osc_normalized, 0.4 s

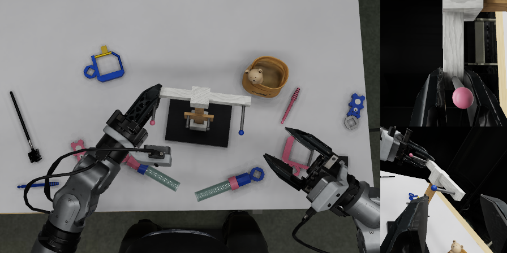R 221 -141 257, 57 81 9, 68 -54 49, 50. L 315 53 234, 80 -60 0, -1 -1 -100, 18. Camera 109 0 1028, 18 0 -98, -1 -100 0

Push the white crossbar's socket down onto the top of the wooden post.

[-0.051, -0.160, -0.230, 0.059, 0.210, -0.273, -0.68, 0.004, 0.001, 0.033, -0.018, -0.032, 0.003, 0.23]
